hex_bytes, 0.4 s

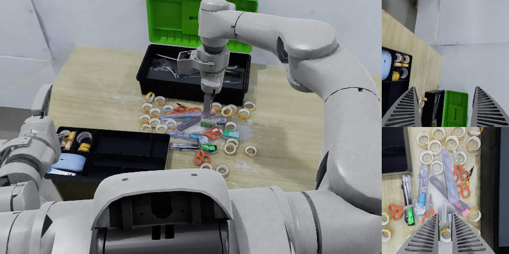R 53 823 784, -2 100 1, 19 -1 98, 25. L -326 626 586, -10 36 93, -5 -93 35, 119. Camera 903, 0 76 65, 100 0 0

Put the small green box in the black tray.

7FE7FA81E80581480DCB4800800800800800800027
